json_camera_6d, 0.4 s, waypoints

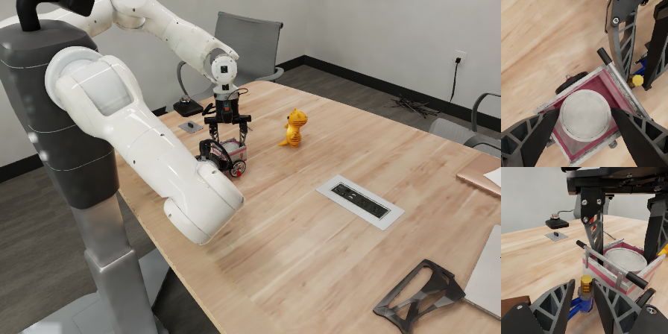R -124 -24 1185, 0 -29 96, 100 -1 0, 22. L -68 -69 1223, 3 93 37, -100 4 -3, 62. Camera 752, 0 -81 -58
{"right": {"position": [-0.124, -0.024, 1.185], "rotation": [-0.011, -0.958, -0.287, 1.000, -0.011, -0.002], "gripper": 0.022}, "left": {"position": [-0.068, -0.069, 1.223], "rotation": [0.044, 0.368, -0.929, -0.999, 0.042, -0.031], "gripper": 0.062}}

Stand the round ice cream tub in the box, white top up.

{"right": {"position": [-0.123, -0.030, 1.153], "rotation": [-0.112, -0.959, -0.259, 0.994, -0.113, -0.015], "gripper": 0.024}, "left": {"position": [-0.086, -0.106, 1.232], "rotation": [0.119, 0.376, -0.919, -0.992, 0.078, -0.096], "gripper": 0.028}}
